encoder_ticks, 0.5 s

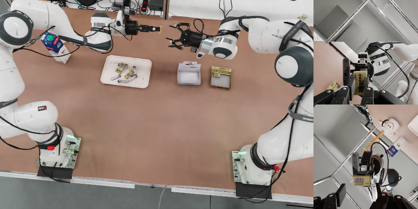R joints 11 26 17 -116 122 115 -16, 562 -22 299, 21 98 5, -69 18 -70, 59. L joints 22 50 -55 -103 -80 126 96, 574 40 303, -6 -99 10, -70 11 71, 19. Camera -210 -8 1085, 41 2 -91, 9 -100 2
2175,2342,2247,732,3437,3358,1869,59,2303,2612,1424,871,1133,3484,3140,19

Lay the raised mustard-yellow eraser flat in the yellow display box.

2204,2360,2257,777,3462,3413,1872,59,2303,2612,1424,871,1133,3483,3140,1
